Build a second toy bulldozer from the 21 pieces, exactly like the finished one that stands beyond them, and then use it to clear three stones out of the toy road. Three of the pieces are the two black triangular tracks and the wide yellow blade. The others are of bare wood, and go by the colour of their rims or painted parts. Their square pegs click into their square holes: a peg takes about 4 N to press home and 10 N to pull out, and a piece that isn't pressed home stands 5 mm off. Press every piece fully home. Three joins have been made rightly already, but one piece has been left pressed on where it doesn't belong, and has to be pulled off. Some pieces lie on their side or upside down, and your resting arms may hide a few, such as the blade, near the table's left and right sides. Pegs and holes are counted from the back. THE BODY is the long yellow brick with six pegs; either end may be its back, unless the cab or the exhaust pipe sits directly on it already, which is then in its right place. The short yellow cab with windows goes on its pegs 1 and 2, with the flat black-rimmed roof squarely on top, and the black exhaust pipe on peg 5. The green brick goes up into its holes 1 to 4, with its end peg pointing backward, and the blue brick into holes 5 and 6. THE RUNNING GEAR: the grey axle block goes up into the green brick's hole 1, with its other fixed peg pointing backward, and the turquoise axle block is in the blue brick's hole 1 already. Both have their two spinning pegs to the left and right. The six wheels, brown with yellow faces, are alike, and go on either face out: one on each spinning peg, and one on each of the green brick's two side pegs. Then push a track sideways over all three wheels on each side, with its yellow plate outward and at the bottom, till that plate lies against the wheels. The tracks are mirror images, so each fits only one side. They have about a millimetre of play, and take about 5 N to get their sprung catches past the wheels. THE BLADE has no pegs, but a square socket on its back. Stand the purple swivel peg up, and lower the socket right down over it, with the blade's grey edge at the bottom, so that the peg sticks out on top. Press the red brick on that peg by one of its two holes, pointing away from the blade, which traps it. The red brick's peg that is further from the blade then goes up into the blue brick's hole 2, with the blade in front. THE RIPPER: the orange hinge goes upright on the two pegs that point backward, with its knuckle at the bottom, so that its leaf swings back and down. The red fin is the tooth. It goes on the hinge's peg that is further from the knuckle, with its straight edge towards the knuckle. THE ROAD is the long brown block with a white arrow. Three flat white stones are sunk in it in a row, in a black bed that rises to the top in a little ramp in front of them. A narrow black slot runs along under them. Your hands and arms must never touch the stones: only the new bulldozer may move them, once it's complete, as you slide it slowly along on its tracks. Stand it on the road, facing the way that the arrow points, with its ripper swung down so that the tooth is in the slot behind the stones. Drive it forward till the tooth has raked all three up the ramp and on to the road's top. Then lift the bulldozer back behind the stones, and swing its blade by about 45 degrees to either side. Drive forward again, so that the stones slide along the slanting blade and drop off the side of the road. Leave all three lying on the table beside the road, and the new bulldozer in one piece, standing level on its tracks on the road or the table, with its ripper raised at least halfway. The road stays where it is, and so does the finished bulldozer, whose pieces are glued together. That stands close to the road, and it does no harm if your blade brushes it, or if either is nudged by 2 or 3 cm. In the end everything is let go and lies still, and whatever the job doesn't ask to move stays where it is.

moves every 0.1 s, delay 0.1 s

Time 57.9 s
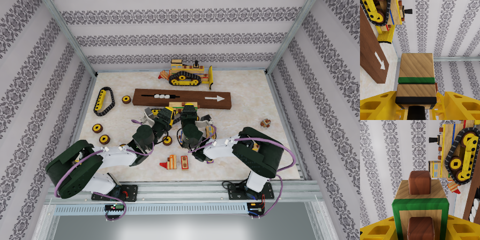C560 R508662363501500600499600500031 L489663356551500586502400499044

R500498499
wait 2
L500500497
L500500495
L500500495
L499500496
L498500497
L499500497
L499500496
L499500496
L498501497
L499500497
L499501496
L499500496
L499501496
L499500497
L499500497
L499500496
L499500496
L499501497
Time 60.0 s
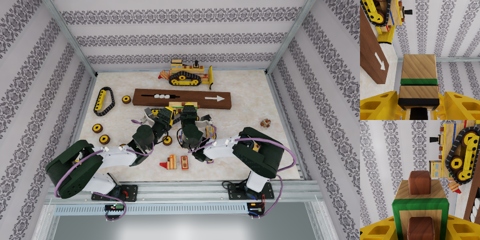C560 R508662363500499600499600501031 L489663356551500586502400499044

L499500497
L499500496
L499500496
L499500496
L499501496
L499500497
L499501497
L499501496
L499500496
L499501496500500500460
L499501496500500500460
L499500496500500499470
L499500496500500499470
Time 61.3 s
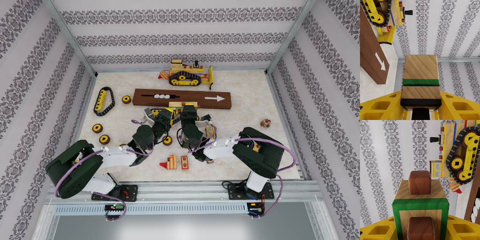C560 R508662363501499600499600501031 L489663356551500586502400499030

L499500496500500499470
L499500496
L499500496
L499500497
L499500497
L499500497
L499500497
L499500497
L499500497
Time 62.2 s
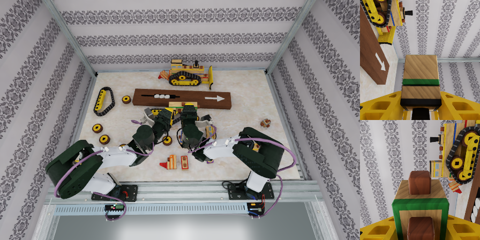C560 R508662363500499600499600501031 L489663356551500586502400499030

L500500498
R501501501
R502501502
R502501501
R502501501
hold
R502501501
R502501501
hold
R508500504500504500490 L506501494500504500490
R515499507500507500490 L511503490500507501490
R515499507500507500490 L510503490500506501490
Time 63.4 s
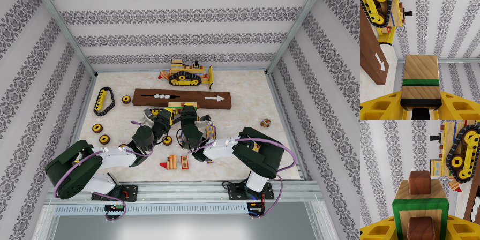C560 R507662363500499600499600501031 L488663356550500587501400499030

R520498509500510501490 L514504487499509501490
R524498511500512501490 L517505484499511501490
R525498511500513501490 L517506483499512501490
R528498513500514501490 L519506481499513502490
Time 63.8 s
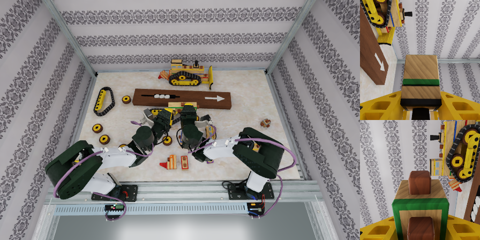C560 R507662363499499600499600501031 L488663356550499587501400499030

R531498514500515501490 L521507479499514502490
R531498514500516501490 L521507479499514502490
R534498515500517501490 L523508477498516502490
R537498516500518501490 L525508476498517502490
R534498515500517502490 L522508478498516503490
R517497506501510502490 L511505490499509502490
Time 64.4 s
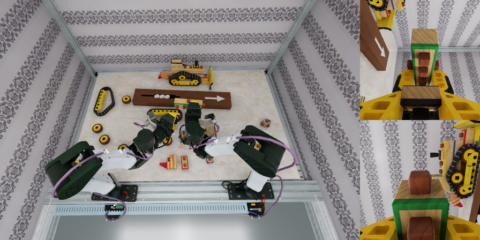C560 R517662368514499599499600501031 L494664350560500580501400500031

R506497501501506501490 L507504494499506502490
R504498501501504501490 L505504496499504502490
R502498501500503501490 L504503497500504502490
R501499501 L503503498500503502490
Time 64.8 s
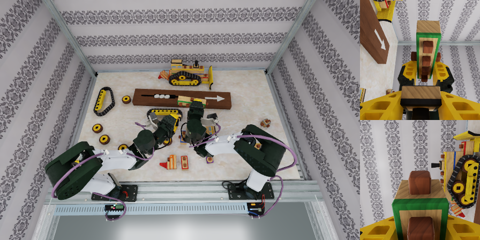C560 R518661368517499599498600501031 L495664349563500578501400500031

L503503499500503502490
L503502499
L502502499
L502502500
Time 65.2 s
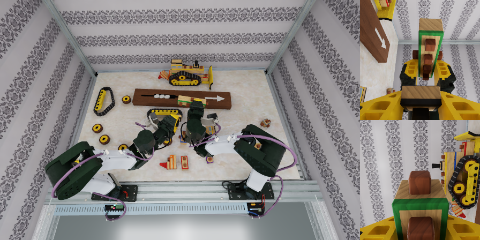C560 R518661368518499598498600502031 L495665348563501578501400500031

L502502500
R501502501 L502501500
R501503500 L502501500
R500503500 L502502500
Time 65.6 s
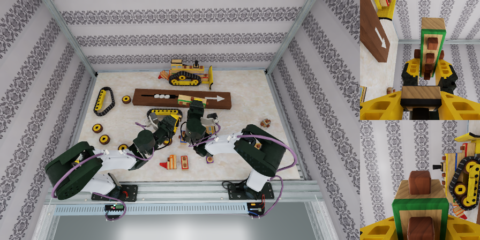C560 R518660368519499598498600502031 L495665348563501577501400500031

R499502500 L502502500
R500502500 L502501500
R500502500 L502501500
R500502500 L502501500
R500502500 L502502500
R500502500 L502502500
R500502500 L502501500
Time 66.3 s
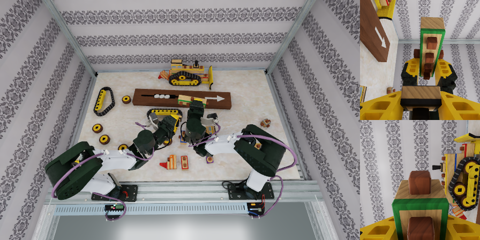C560 R518660368519499598498600502031 L496665348564501577501400500031

R500502500 L501501501
hold
hold
hold
L501502501
